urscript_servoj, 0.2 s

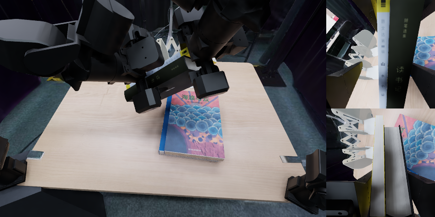R joints 5 92 91 -66 21 128, 216 -78 226, 48 18 -86, -80 -31 -51, 44. L joints -5 85 62 -11 -21 25, 215 -5 206, 61 -59 -53, -78 -33 -53, 86. Camera -119 -38 465, 64 4 -77, 6 -100 0
servoj([0.0833, 1.6015, 1.5894, -1.1523, 0.3632, 2.2405]) # right
rq_move(125) # right
servoj([-0.0940, 1.4905, 1.0876, -0.2002, -0.3613, 0.4328]) # left
rq_move(1) # left

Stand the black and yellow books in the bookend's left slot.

servoj([0.0424, 1.5638, 1.6005, -1.1838, 0.3795, 2.1834]) # right
rq_move(168) # right
servoj([-0.1329, 1.3909, 1.0521, -0.2963, -0.3687, 0.3546]) # left
rq_move(0) # left
